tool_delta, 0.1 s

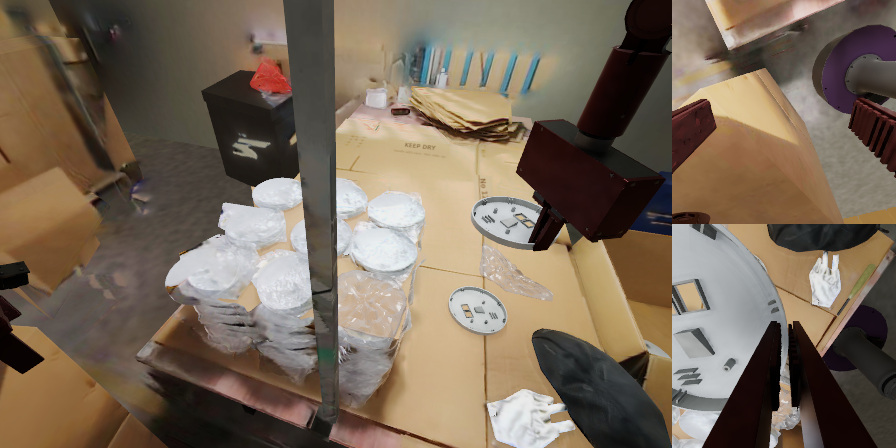R 309 337 360, 1 100 0, 11 0 -99, 4. L -395 348 212, 4 100 0, 77 -3 -64, 92. Base. Camera 692, -1 64 77, 100 1 0

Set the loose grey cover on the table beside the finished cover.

R498498502500499500496 L500500500500500500500 B500500500
